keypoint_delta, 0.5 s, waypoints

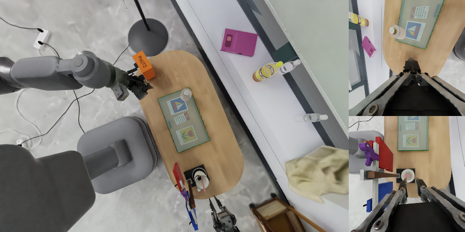R 179 596 -352, -16 93 32, 89 -1 46, 23. L -116 620 188, 46 88 11, -73 44 -52, 0. Camera 841, 0 100 6, 100 0 0

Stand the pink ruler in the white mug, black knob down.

R501499500496499497504499501 L500500500467520476534480524
